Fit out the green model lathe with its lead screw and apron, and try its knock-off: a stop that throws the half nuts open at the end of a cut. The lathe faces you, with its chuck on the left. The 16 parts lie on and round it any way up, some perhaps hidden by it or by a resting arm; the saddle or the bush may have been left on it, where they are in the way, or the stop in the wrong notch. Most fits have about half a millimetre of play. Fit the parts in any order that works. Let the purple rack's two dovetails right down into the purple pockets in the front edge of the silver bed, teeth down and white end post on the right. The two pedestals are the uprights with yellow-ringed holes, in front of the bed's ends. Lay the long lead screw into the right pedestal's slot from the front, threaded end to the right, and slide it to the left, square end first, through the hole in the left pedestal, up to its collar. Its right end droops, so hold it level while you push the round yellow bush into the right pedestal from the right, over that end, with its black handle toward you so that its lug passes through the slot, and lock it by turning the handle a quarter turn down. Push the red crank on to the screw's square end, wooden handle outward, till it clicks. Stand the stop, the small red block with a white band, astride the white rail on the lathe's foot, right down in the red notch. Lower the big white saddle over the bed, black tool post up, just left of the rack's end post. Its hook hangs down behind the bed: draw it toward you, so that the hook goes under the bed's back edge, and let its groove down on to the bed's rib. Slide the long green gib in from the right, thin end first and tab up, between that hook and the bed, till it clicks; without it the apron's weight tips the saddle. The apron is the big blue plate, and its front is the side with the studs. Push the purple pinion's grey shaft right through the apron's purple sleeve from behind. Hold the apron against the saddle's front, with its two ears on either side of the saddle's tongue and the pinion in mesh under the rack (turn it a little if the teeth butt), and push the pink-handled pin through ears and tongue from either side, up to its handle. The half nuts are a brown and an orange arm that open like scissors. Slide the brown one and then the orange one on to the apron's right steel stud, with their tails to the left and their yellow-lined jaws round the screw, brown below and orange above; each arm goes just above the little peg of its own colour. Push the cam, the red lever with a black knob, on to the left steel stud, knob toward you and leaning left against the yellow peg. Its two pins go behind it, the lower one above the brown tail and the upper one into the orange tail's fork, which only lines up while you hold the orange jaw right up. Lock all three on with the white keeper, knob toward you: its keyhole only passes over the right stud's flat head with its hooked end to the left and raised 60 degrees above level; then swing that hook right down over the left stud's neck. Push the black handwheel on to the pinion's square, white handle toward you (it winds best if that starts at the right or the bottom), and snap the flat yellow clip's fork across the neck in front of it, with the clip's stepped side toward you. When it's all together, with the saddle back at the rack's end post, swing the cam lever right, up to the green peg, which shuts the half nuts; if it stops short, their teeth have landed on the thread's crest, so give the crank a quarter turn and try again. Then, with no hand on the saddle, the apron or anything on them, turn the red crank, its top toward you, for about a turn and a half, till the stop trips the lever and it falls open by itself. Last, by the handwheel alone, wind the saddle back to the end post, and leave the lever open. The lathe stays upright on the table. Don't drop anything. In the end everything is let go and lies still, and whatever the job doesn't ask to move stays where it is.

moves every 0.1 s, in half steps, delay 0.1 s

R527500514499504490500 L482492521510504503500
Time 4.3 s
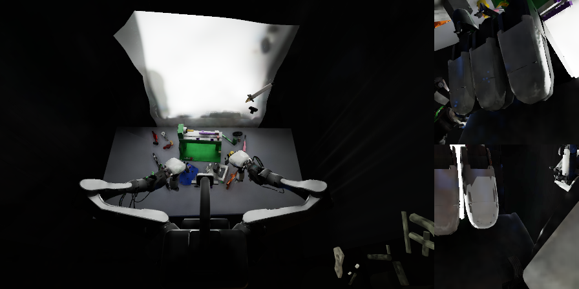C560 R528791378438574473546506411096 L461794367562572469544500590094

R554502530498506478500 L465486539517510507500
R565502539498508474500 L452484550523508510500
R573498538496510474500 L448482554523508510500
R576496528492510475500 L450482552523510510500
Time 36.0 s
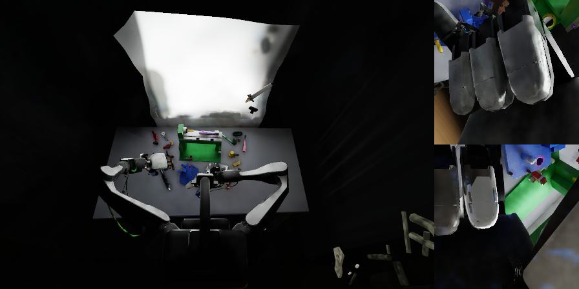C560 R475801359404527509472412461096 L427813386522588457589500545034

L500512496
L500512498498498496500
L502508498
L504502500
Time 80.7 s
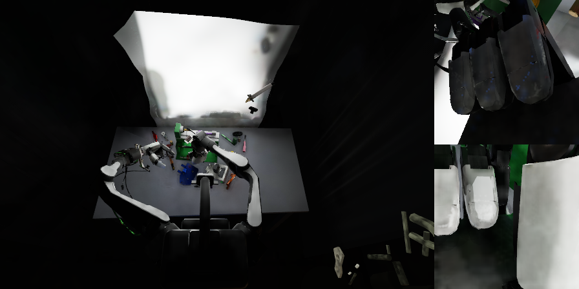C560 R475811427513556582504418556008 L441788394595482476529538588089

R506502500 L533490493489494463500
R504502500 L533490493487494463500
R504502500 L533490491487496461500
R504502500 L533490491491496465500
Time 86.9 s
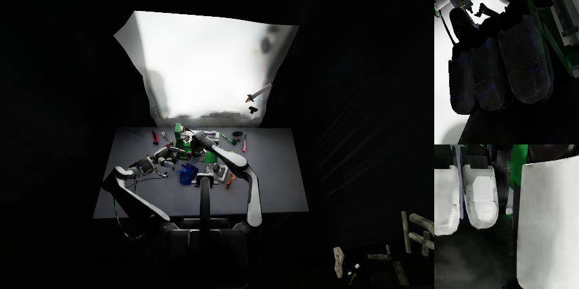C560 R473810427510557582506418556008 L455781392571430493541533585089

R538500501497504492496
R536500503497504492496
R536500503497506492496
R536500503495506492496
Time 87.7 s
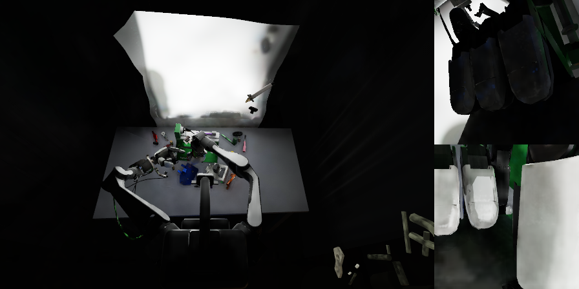C560 R474810426510557581504418557008 L455781392571430493541533585089

R519500508
R513500507
R510500507
R506500504
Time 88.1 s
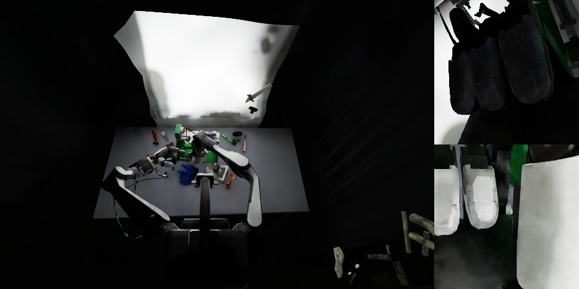C560 R475810426512558581504419558008 L455781392571430493541533585089

R506500504
R498506502
R498512498
R496512498
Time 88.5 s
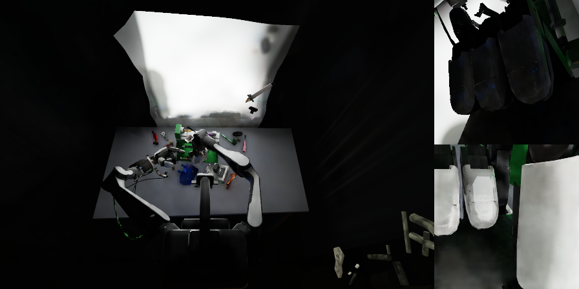C560 R476808427513558580504419558007 L455781392571430493541533585089

R498508498
R500506498
hold
R498508496
R500512494
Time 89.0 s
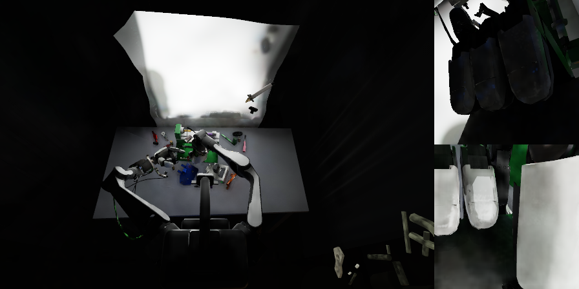C560 R476809427513558581504418558007 L455781392571430493541533585089

R503510492
R503508492
R507506492
R511506491
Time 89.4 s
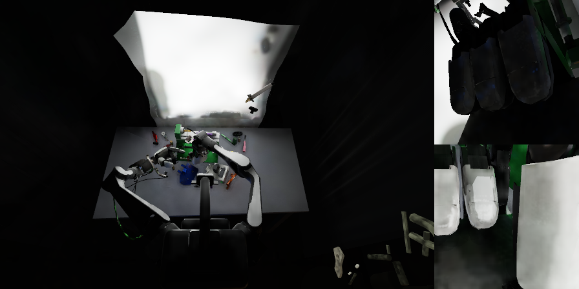C560 R476810427512556582505418556007 L455781392571430493541533585089

R511504491
R509506493
R505504492
R503504492
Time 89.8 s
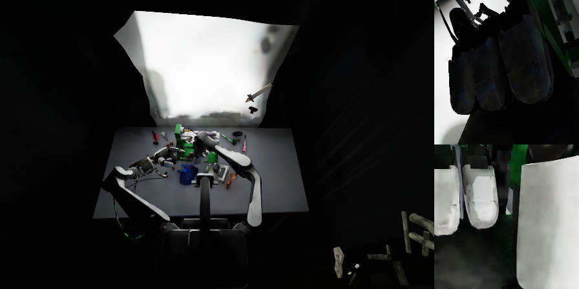C560 R477810426512556582504418556007 L455781392571430493541533585089

R502504494
R503504492
R502502494
R502502496
hold
R500500500498500498497
R498498502498500494497
R498498502500500494497
R496500502500500494497
hold
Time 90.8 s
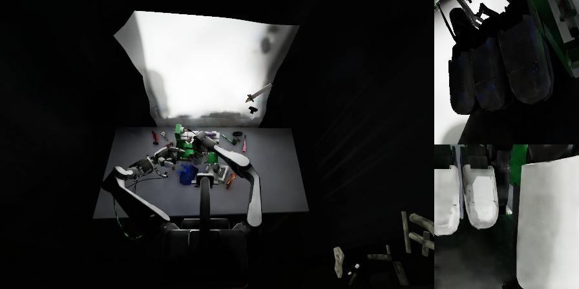C560 R477811426515557581501418558007 L455781392571430493541533585089

R498498504
R498496504
R498496502
hold
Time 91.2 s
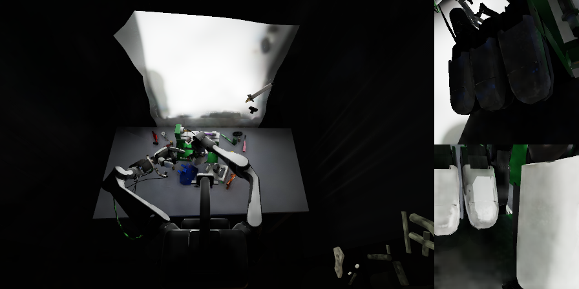C560 R477811426515557581500418558007 L455781392571430493541533585089

hold
hold
R498494504
R496490504498498502497
R496492504
R500496504
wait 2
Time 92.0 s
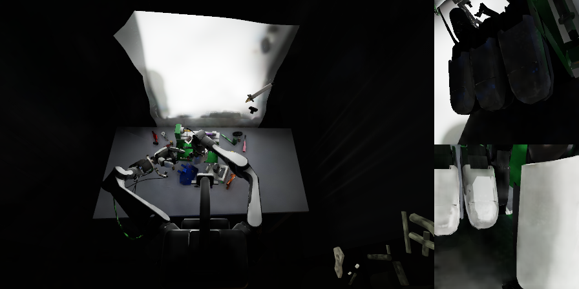C560 R477810427515557580501419558007 L455781392571430493541533585089

hold
R496502498502500500497
R492506495
R492506497
R494502502
R494500502
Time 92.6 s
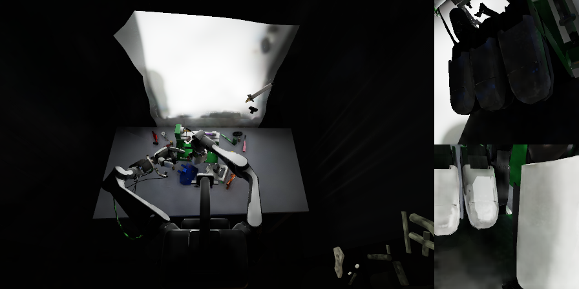C560 R476810426514557581501418558007 L455781392571430493541533585089

R498498504
R500498502
R498500500
R496502498
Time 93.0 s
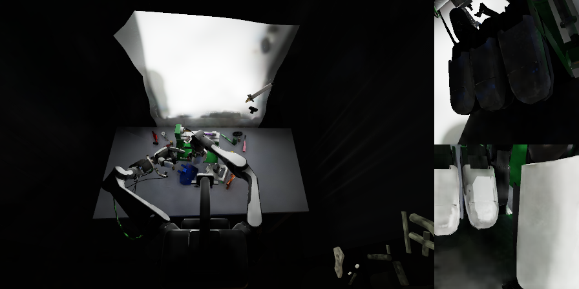C560 R476810426515557581501418558007 L455781392571430493541533585089

R494502496
R496504498
R496504498
R496502498
R494502498
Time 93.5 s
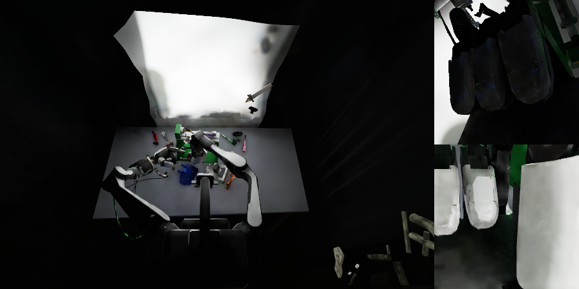C560 R475810426515557581501418558007 L455781392571430493541533585089

R492502499
R490502499
R492500497
hold
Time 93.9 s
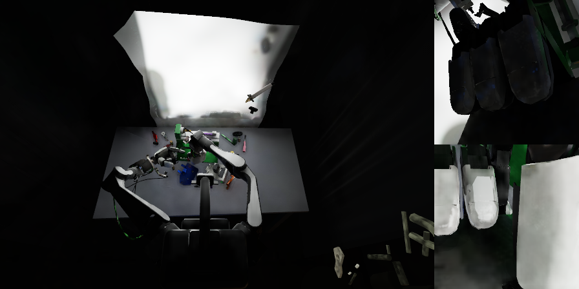C560 R474811426515557581501418558007 L455781392571430493541533585089

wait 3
R500504500
R496504502
R496500502
R494496502
